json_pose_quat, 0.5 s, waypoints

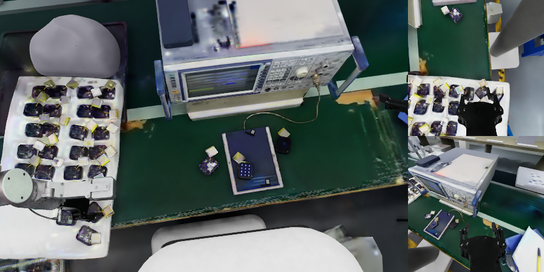R 362 -424 273, 74 32 -59, 42 -91 3, 70. L 261 278 74, -2 -34 -94, -100 5 0, 50. Camera 117 28 861, 33 -5 -94, -15 -99 0
{"right": {"position": [0.362, -0.424, 0.273], "rotation": [0.082, -0.870, -0.198, -0.444], "gripper": 0.070}, "left": {"position": [0.261, 0.278, 0.074], "rotation": [0.126, 0.677, -0.715, 0.119], "gripper": 0.050}}

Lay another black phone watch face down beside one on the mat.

{"left": {"position": [0.244, 0.374, 0.064], "rotation": [0.137, 0.614, -0.769, 0.108]}}
